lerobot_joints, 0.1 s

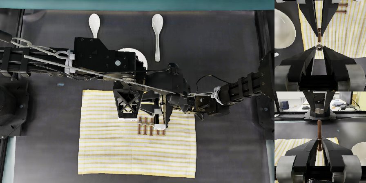R joints -1 30 42 -1 -75 1, 3 25 95, 0 100 3, 100 0 -1, 4. L joints 1 17 -10 0 85 1, 3 38 160, -1 3 -100, -100 0 1, 12. Camera -162 6 797, 27 1 -96, 2 -100 -1
{"right_j1.pos": -0.6, "right_j2.pos": 30.2, "right_j3.pos": 42.3, "right_j4.pos": -0.6, "right_j5.pos": -74.6, "right_j6.pos": 0.6, "right_grip.pos": 7, "left_j1.pos": 0.5, "left_j2.pos": 17.1, "left_j3.pos": -9.7, "left_j4.pos": -0.4, "left_j5.pos": 84.7, "left_j6.pos": 0.6, "left_grip.pos": 19}

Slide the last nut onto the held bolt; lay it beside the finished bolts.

{"right_j1.pos": -0.6, "right_j2.pos": 30.2, "right_j3.pos": 42.3, "right_j4.pos": -0.6, "right_j5.pos": -74.6, "right_j6.pos": 0.6, "right_grip.pos": 0, "left_j1.pos": 0.5, "left_j2.pos": 18.3, "left_j3.pos": -10.3, "left_j4.pos": -0.5, "left_j5.pos": 84.5, "left_j6.pos": 0.6, "left_grip.pos": 0}
